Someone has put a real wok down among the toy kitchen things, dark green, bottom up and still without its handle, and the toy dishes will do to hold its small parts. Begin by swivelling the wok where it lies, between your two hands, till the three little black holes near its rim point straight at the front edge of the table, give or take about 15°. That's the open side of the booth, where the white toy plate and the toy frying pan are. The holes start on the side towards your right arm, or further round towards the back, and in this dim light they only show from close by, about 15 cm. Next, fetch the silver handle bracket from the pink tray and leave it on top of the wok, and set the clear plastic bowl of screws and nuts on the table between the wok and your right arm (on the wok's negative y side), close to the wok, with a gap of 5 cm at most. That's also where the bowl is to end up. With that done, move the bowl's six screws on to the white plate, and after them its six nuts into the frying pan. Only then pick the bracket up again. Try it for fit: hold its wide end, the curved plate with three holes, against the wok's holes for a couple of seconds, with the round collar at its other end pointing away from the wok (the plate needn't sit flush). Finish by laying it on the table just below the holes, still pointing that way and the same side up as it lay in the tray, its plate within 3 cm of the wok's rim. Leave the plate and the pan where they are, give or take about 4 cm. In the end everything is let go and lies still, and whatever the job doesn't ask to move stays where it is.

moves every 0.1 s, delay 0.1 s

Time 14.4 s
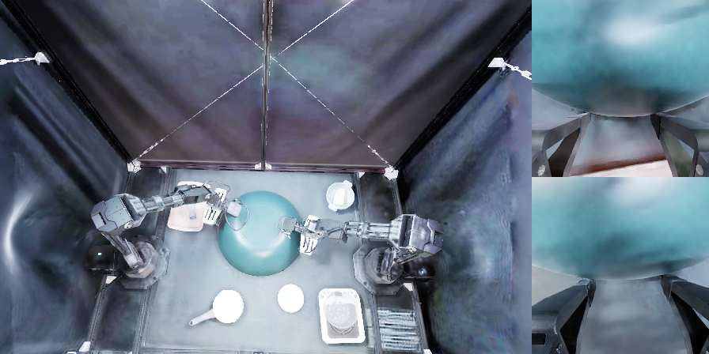C564 R546803323483598505531500595063 L463801350518598495532499595064

R486488491501502506500 L520493502500506496500
R487488496501500506500 L518492498500504496500
R487488498502499506500 L517492496501502495500
R488489497502499506500 L517493495501502495500
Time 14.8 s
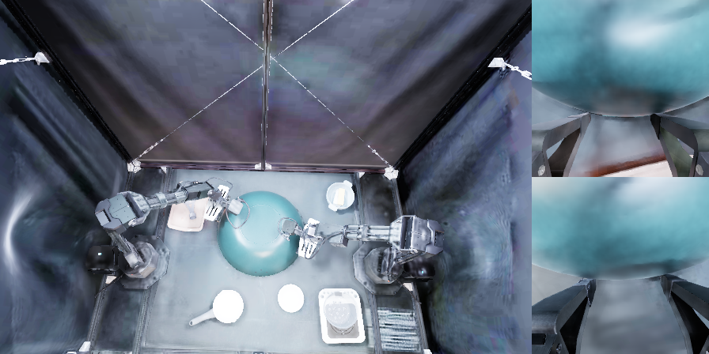C564 R546803320484598507535500594063 L464801352518598493537500593064

R488488498501499506500 L517493495501502495500
R488489498501499506500 L516492495501502495500
R489489498501499506500 L516493495500502496500
R489489498501499506500 L517493495501502496500
R488488498501499506500 L516492495501502495500
R490489501502499505500 L514494495500502496500
R492490503502500505500 L513495494500502497500
R493491502501500505500 L510495497500501497500
R495491501501500504500 L509495499500500497500
R498492499501500504500 L504495501
R501492498501499503500 L501496503
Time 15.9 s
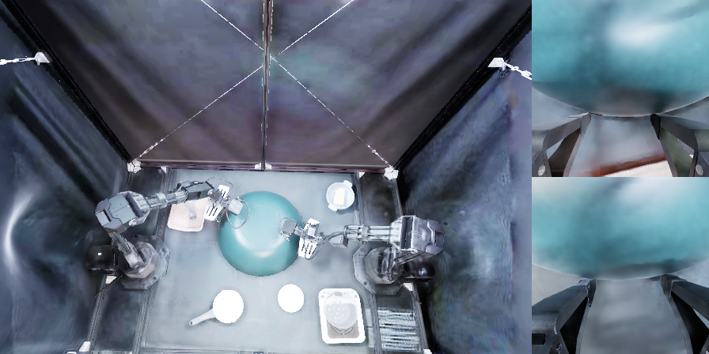C564 R546803320483598507536500593063 L464801352518598493537500593064

R502486497501499503500 L500492502
R501480498 L500489501
R500468497 L499480500
R500459496 L498471501
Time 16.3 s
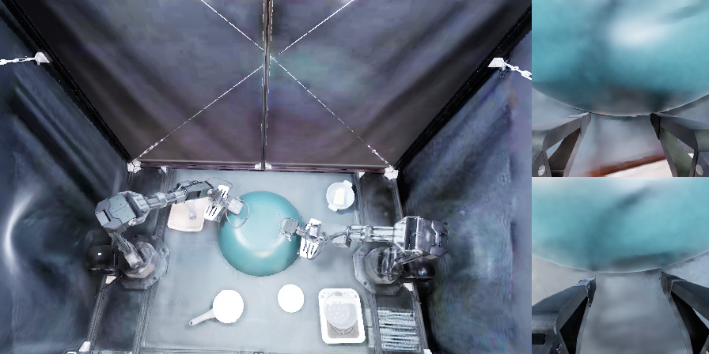C564 R547800320483598507536500593063 L463800352518598492538500593064

R497449495501500504500 L497463501502499498500
R497446495501500504500 L497459502502499497500
R497446494501499503500 L492461506503503497500
R498446494501499503500 L486464510504508498500
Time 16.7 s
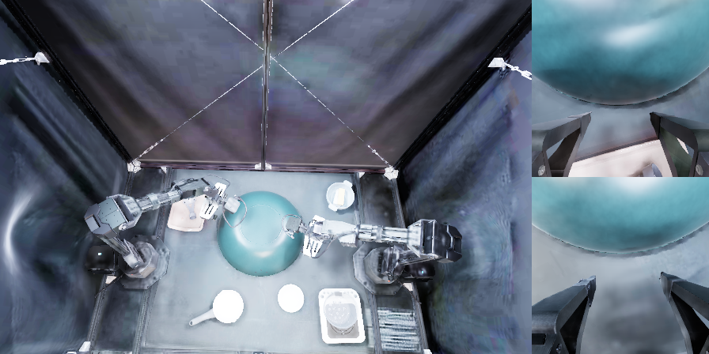C564 R548787318484598507536500593063 L461792351517598492539501592064

R501452483500497503500 L472471518507517499493
R504458473499496502500 L462477522509525501493
R511466456496492501489 L453481522509529502492
R518472445494489500489 L448485518508530504495
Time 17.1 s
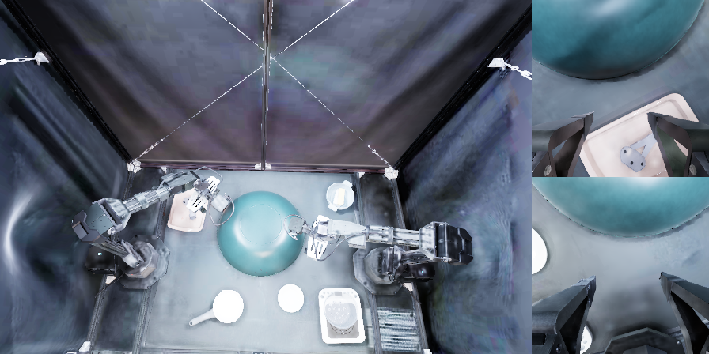C564 R550774312485599505533501594061 L450784356514599496561495579057

R526476441494487498487 L446487514507530505493
R532479441494486497492 L446487511506531506495
R539482445494486496488 L451492507504528506494
R544484448494486495492 L455496504503524505500
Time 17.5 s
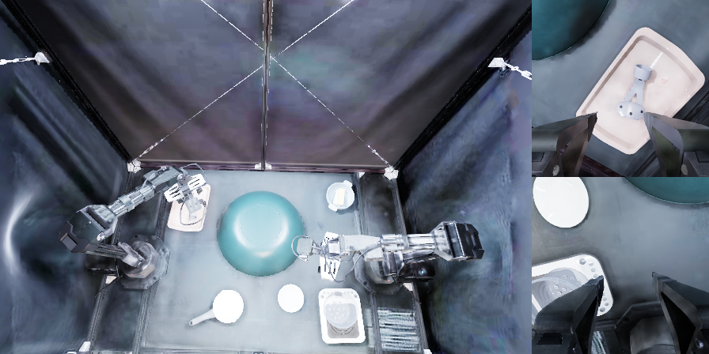C564 R559767292489599495519507598045 L432780362505600501588495547049

R547488456495486494490 L472508501501515503500
R548491462495486494493 L485517499501507501500
R532507476497491496500 L495523499
R516521488498495499500 L498527498
